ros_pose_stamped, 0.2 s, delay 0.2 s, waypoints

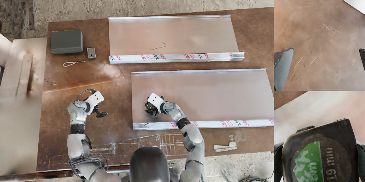R 397 -42 33, 39 57 -72, 82 -57 0, 72. L 368 205 112, 25 -54 -80, -85 -51 8, 81. Camera 36 50 1126, 38 -2 -93, -4 -100 0
right_pose: {position: {x: 0.3969, y: -0.0418, z: 0.0334}, orientation: {x: -0.824, y: -0.428, z: -0.329, w: 0.173}}
right_gripper: {position: 0.0724}
left_pose: {position: {x: 0.3682, y: 0.2049, z: 0.1124}, orientation: {x: 0.833, y: -0.456, z: 0.252, w: 0.187}}
left_gripper: {position: 0.0811}

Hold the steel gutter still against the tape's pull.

right_pose: {position: {x: 0.3950, y: -0.0397, z: 0.0154}, orientation: {x: -0.820, y: -0.436, z: -0.324, w: 0.179}}
right_gripper: {position: 0.0310}
left_pose: {position: {x: 0.3686, y: 0.2043, z: 0.1126}, orientation: {x: 0.833, y: -0.456, z: 0.253, w: 0.186}}
left_gripper: {position: 0.0818}
